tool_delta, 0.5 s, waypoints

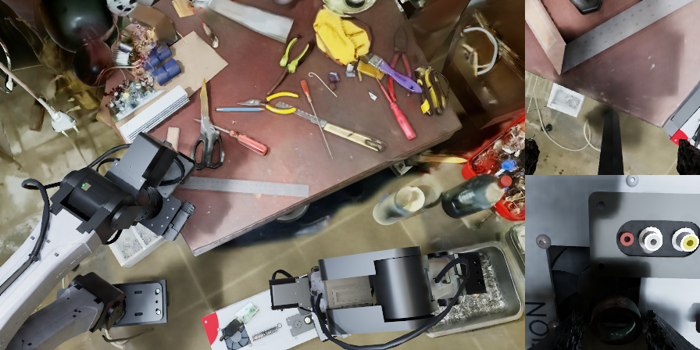R 117 1037 -13, 3 100 -6, -93 0 -36, 40. L -176 774 146, 11 98 17, 84 1 -55, 86. Camera 898, 0 97 25, 100 0 0

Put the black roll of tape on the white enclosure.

R501466365513504498499 L500500500500500500501
